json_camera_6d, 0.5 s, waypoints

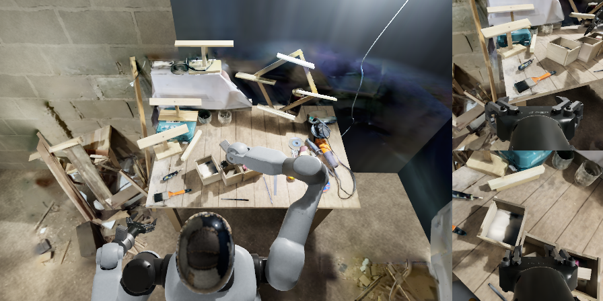R -1 71 1437, -17 20 97, 76 -60 26, 49. L -391 324 1281, 21 -32 92, 96 23 -14, 102. Camera 1369, 0 -56 -83
{"right": {"position": [-0.001, 0.071, 1.437], "rotation": [-0.625, -0.779, 0.046, 0.761, -0.596, 0.256], "gripper": 0.049}, "left": {"position": [-0.391, 0.324, 1.281], "rotation": [0.168, -0.917, -0.361, 0.962, 0.232, -0.142], "gripper": 0.102}}

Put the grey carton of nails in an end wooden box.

{"right": {"position": [0.009, 0.076, 1.440], "rotation": [-0.925, -0.365, -0.110, 0.317, -0.897, 0.307], "gripper": 0.050}, "left": {"position": [-0.391, 0.324, 1.281], "rotation": [0.168, -0.917, -0.361, 0.962, 0.232, -0.142], "gripper": 0.102}}
